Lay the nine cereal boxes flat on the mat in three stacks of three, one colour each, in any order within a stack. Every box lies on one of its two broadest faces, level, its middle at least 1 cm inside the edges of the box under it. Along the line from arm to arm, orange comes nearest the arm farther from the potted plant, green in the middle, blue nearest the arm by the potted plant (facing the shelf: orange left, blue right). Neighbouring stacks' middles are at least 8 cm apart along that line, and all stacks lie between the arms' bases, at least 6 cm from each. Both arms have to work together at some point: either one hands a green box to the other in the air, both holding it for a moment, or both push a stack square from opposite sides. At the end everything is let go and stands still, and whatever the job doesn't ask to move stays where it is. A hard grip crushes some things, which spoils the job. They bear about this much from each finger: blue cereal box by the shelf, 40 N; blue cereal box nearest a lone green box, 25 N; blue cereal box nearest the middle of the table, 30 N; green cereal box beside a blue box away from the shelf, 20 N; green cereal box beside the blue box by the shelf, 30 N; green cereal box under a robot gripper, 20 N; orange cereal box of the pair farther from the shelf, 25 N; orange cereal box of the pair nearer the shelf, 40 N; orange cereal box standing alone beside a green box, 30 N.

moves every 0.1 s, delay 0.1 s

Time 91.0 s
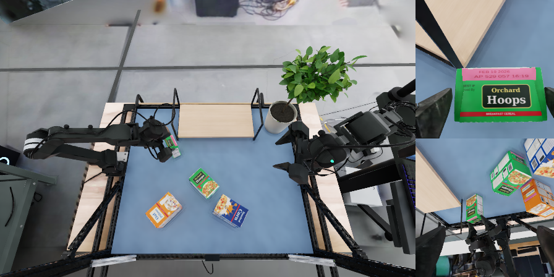C566 R553646301439578513474495404079 L455702336550582529548502412079

L501512501
L501509501
L500505500500500501495
L500502500500500500495
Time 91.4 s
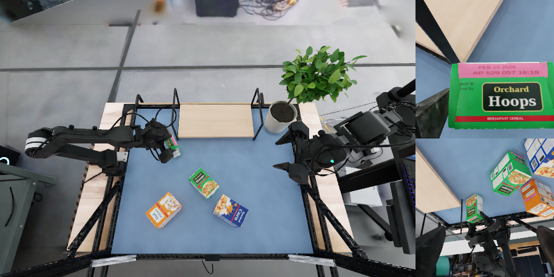C566 R553646301439578513474495404079 L455706337550582529548502412078

L500500500500500500491
L500500500500500500491
L500485500500500500492
L499471500500500500495
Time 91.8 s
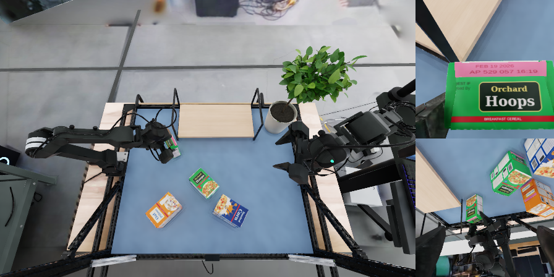C566 R553646301439578513474495404079 L455706337550582529548502412069

L510466488493495501500
L520470476487490502500
L525472469484487502500
L525472470484487502507
